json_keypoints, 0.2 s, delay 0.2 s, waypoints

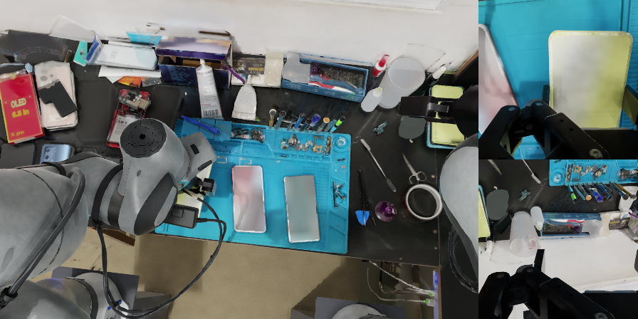R 379 -294 367, 38 22 -90, -6 98 21, 88. L 276 110 60, 0 -8 -100, 11 99 -8, 72. Camera 81 -28 961, 30 3 -95, 11 -99 0
{"right": {"points": [332.5, -320.2, 474.8, 381.8, -346.4, 355.7, 375.5, -241.4, 378.6]}, "left": {"points": [275.1, 119.5, 179.2, 280.5, 154.9, 55.8, 270.6, 64.2, 63.3]}}

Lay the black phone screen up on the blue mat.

{"right": {"points": [388.8, -259.2, 439.7, 422.9, -227.8, 316.6, 410.6, -143.1, 381.8]}, "left": {"points": [302.2, 169.6, 259.8, 305.1, 137.2, 138.7, 300.7, 75.6, 176.9]}}
